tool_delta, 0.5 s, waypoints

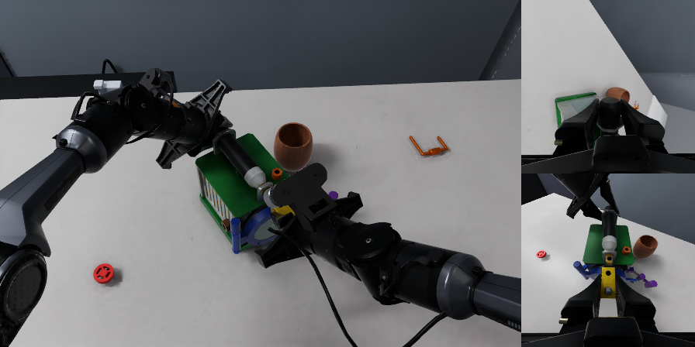R 36 573 339, -44 64 64, 83 0 56, 20. L -74 570 502, 43 75 51, 63 -65 42, 35. Camera 719, 0 81 59, 100 0 0

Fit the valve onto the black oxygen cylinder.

R504501504500498501480 L500500500500500500465
